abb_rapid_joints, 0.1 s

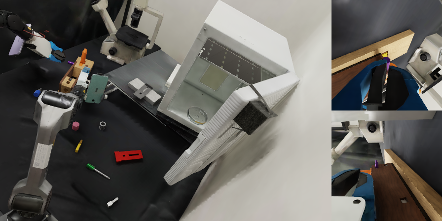R joints 32 123 -70 0 -33 -131, 571 79 109, 83 48 -27, -25 -10 -96, 0. L joints 4 105 -83 -15 36 35, 552 215 99, 69 -15 -71, 68 46 57, 0. Camera -174 -509 867, 74 13 -66, 47 -80 37
T_ROB_R: MoveAbsJ [32.4,123.1,-70.4,-0.1,-33.4,-130.9], vmax, fine, tool0;
T_ROB_R: g_MoveTo 0.0;
T_ROB_L: MoveAbsJ [3.7,105.0,-83.3,-15.1,36.3,34.6], vmax, fine, tool0;
T_ROB_L: g_MoveTo 0.0;

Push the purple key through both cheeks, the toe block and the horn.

T_ROB_R: MoveAbsJ [30.6,121.5,-68.6,-0.5,-34.1,-130.5], vmax, fine, tool0;
T_ROB_L: MoveAbsJ [5.6,104.2,-82.5,-13.7,38.0,34.8], vmax, fine, tool0;
